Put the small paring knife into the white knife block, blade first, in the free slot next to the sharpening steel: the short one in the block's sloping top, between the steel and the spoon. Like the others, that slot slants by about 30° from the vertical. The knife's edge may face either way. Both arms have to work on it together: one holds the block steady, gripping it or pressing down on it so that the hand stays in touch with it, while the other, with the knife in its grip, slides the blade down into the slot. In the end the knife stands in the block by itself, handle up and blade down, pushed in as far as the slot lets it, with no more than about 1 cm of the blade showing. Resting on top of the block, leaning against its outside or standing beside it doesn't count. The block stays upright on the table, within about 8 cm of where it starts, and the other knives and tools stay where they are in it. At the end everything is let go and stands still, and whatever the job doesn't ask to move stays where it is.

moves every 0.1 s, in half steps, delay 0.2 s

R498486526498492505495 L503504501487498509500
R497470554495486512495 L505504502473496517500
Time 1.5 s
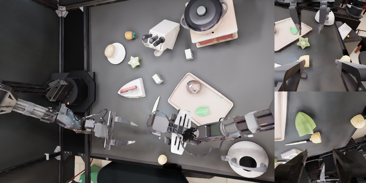C615 R434706214428569495483475405056 L405698208589542484508521597057

R491444591493478522492 L509506509459492529492
R489424608493474529494 L514500509451490535492
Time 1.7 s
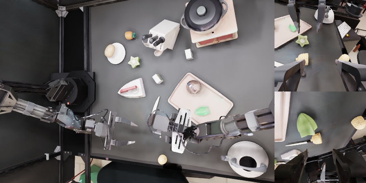C615 R434706216428569493485475404053 L405700207587545482506526596057

R492422613495472530492 L517496507452486539492
R493420612497470529495 L520492503458486540500
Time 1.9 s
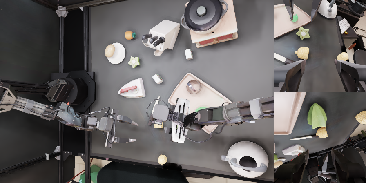C615 R433702225425564487493472404048 L405702208583552478499539592052

R494424609501466527492 L521492500465484541493
R497426610504466525494 L522492504470482543495
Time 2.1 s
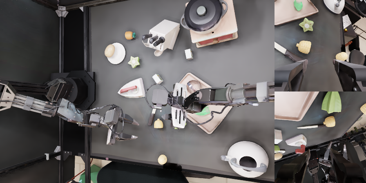C615 R432697235421558480503470405043 L405704209576560474488552585047

R492418610508464528492 L520494499478482541493
R492436570507476521495 L519494501491486530500
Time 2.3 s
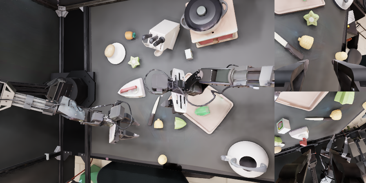C615 R432693243420554473511470405040 L406704210570566472479556580044

R492444570509474518500 L518498504499486532500
R487442579514462518494 L518502509504482538500
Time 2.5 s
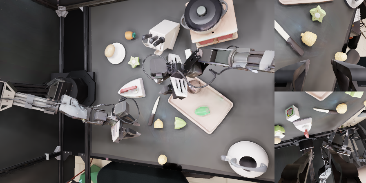C615 R432686255419547465524473407034 L406705210560574470463560571039

R488434610519456519494 L521502509506476542500
R493442624524454516492 L521502509514472540492
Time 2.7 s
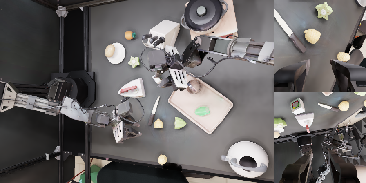C615 R431682260421545459534477409032 L407706210553581473452555569038

R493450619527452513495 L518502509522470538492
R492468606527452508493 L516502505531468533493
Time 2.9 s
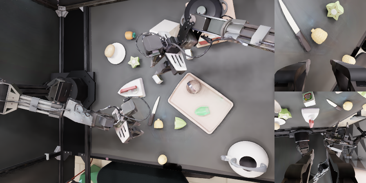C615 R430677271424544452546484413026 L407708211542588479439545565036

R493484599527456504500 L513500500539470527500
R494506587527456499500 L514498497547468516500
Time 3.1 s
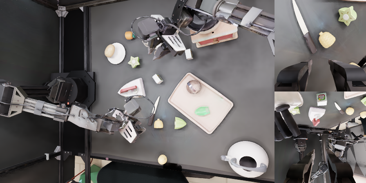C615 R429674281431546445559492420022 L408710213532594490426531560030

R495522577525456496500 L512498498551466511500
R496540561523456492500 L512498498555466501500
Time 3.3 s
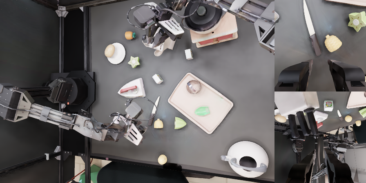C615 R429674290439551439569497428019 L409711214523597505418517554028

R497552549522454491500 L513496500557466493500
R497548533518460491500 L511494499553474488500
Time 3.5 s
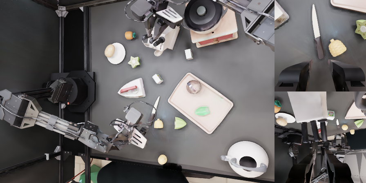C615 R429678297449557436578500438019 L409713214517596524411505545028

R498540522516466492500 L512490496544480486500
R496514505511478499500 L513486495526488489500
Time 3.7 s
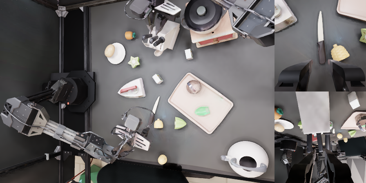C615 R429684301460563433585499448019 L409714215515590542407499536028

R495494494506488503500 L511484494510496493500
R491482487503492505500 L511482494
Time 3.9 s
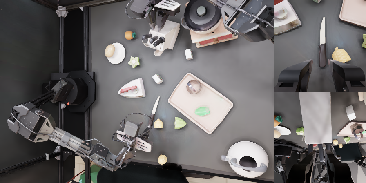C615 R429689304468566432589497455019 L409715215515583554405497530028

R491480487501494506500 L510482493
R491478487501494506500 L510482493
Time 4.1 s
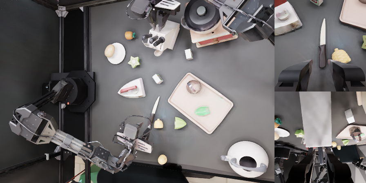C615 R429690305470567433590497457019 L409715215515581557405497530028

R490480485501496506500 L510482493497500495500
R492482489501496506500 L506486495
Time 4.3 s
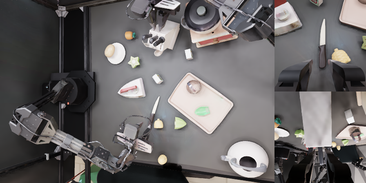C615 R429690305470567432590498458019 L410715215515581557405497530028

R494486492 L504488495
R498488496 L503490496
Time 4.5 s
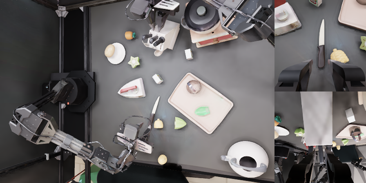C615 R429689304470567432591498459019 L410714214516581557404498530028

R500490500 L503490496
R501492502 L502492499
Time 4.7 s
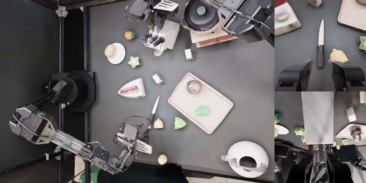C615 R428689303470567432591499459019 L410714214516581556404498529028

R501492502 L501496497
R501492502
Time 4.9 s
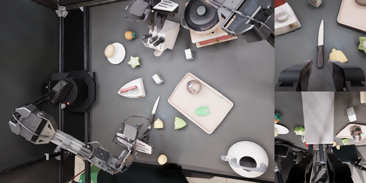C615 R428689303470567432591499459019 L411714214516581556404499529028

R501494502
R501494502
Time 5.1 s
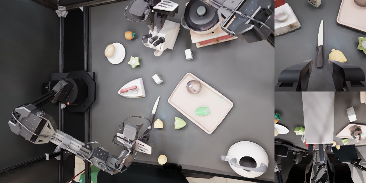C615 R428689303470567432591500460019 L411713214517581556404499529028

hold
hold
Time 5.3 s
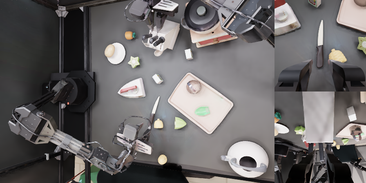C615 R428688303470567432591500460019 L411713214517581556404499530028

L497514499513498495500
L495528498528498492500
L493546499537500494500
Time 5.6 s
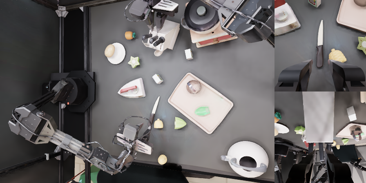C615 R428688303470567432591500460019 L411713214517581557404500529028

L492550502540502495500
L496544514537500494500
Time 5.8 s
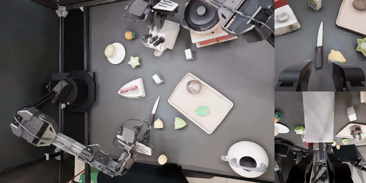C615 R428688303470567432591500460019 L411714213520575563404502528028

L498540517534500496500
L499526516521500498500
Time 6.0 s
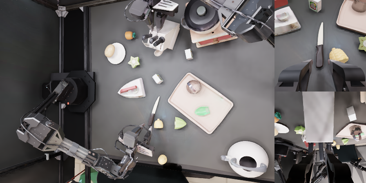C615 R428688303470567432591500460019 L410718213522567571404501528028

L500522518512500501500
L500522518506500503500
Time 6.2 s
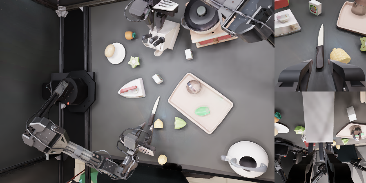C615 R428688303470567432591500460019 L410720214523561576404501529028

L497524520505500504500
L497524524505500504500
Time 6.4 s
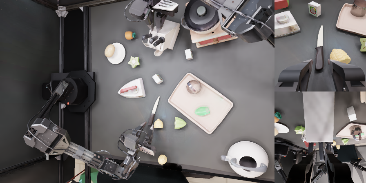C615 R428688303470567432591500460019 L411721214525559577404502529028

L495524530505498504500
L495522530505498506500
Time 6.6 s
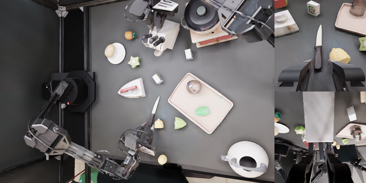C615 R428688303470567432591500460019 L412721214526559576405502530028

L494522528505496506500
L493524529505496506500
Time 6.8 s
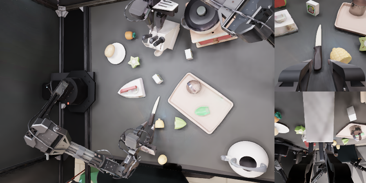C615 R428688303470567432591500460019 L412722215526559576405503530028

L491522525505498506500
L490522523505498506500
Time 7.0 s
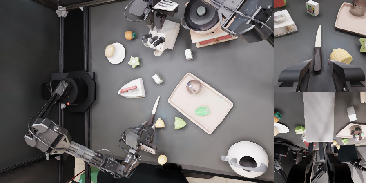C615 R428688303470567432591500460019 L412722216526559576405503530028

L491518521505498506500
L491518521505498506500
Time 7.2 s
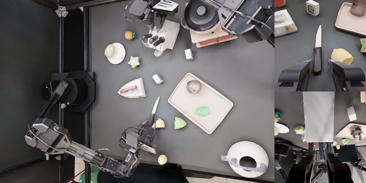C615 R428688303470567432591500460019 L412722216526559576405503530028

L491516521505498506500
L491518521505496506500
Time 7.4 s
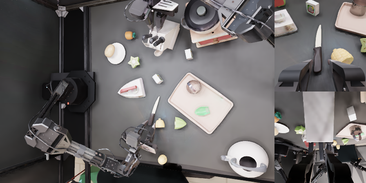C615 R428688303470567432591500460019 L412722216526559576405503530028

L493514517505498504500
L494510510
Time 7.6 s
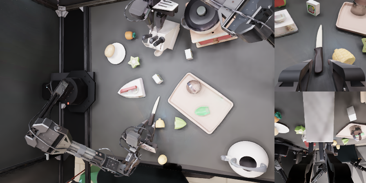C615 R428688303470567432591500460019 L412723217525559577405502530028

L496504505
L497502504
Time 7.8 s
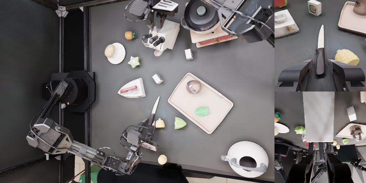C615 R428688303470567432591500460019 L411724218524558578404500529028

hold
L497502499501498502472
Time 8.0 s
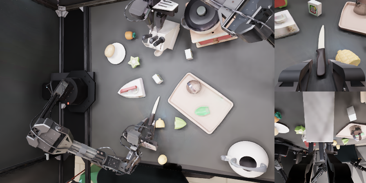C615 R428688303470567432591500460019 L411724218524558578404500529028

L497502499501498502472
L499502498498500501484
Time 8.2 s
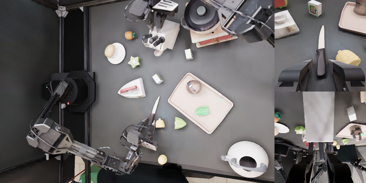C615 R428688303470567432591500460019 L411724219524558578404500529023

L501502497498500501484
L501502497498500501484
